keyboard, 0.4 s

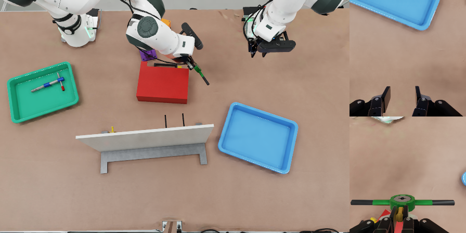R 67 859 556, 47 86 19, 49 -8 -87, 15. L 342 797 558, -1 100 0, -100 -1 -1, 44. Camera 1043, -1 94 33, 100 1 0

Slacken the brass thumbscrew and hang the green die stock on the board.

R> d25 f25 w30 k2 q15 j5 x15 L> x1
